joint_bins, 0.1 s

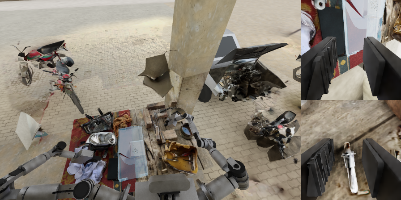R joints 158 -86 -51 -20 16 67 -71, 652 -146 18, 29 50 -81, 89 -45 4, 33. L joints 164 23 -131 -112 -139 49 11, 255 468 187, 7 -64 -77, 6 -76 64, 30. Camera -122 73 1206, 70 -4 -72, -7 -100 -1

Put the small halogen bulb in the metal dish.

129 129 129 132 128 126 127 115 128 128 128 128 128 128 128 102
